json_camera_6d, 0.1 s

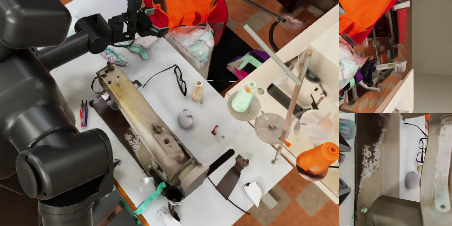R -202 151 1062, 66 -27 70, 63 70 -33, 52. L -22 -369 1212, 84 -32 44, 50 77 -40, 107. Camera 1085, 0 -43 -90
{"right": {"position": [-0.202, 0.151, 1.062], "rotation": [0.400, -0.664, -0.632, 0.635, 0.698, -0.332], "gripper": 0.052}, "left": {"position": [-0.022, -0.369, 1.212], "rotation": [0.215, -0.556, -0.803, 0.501, 0.769, -0.398], "gripper": 0.107}}

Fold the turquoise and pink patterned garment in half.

{"right": {"position": [-0.205, 0.156, 1.065], "rotation": [0.410, -0.668, -0.621, 0.636, 0.698, -0.330], "gripper": 0.042}, "left": {"position": [-0.022, -0.369, 1.212], "rotation": [0.215, -0.556, -0.803, 0.501, 0.769, -0.398], "gripper": 0.107}}
